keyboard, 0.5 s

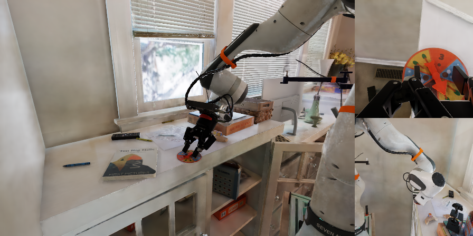R 41 315 593, -53 71 -47, -65 2 76, 49. Camera 332, -1 29 96, 100 2 0

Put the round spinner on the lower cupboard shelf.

> x49
